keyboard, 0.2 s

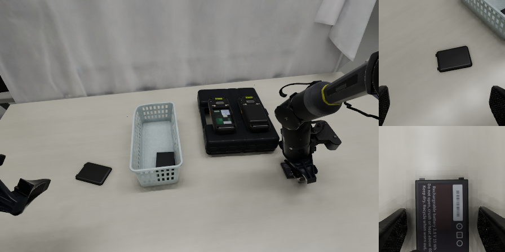R 294 499 363, 34 94 4, 8 2 -100, 66. L -314 344 239, 14 69 71, 90 20 -38, 99. Camera 516, 0 69 73, 100 0 0

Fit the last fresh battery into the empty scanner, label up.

R> f1 x1
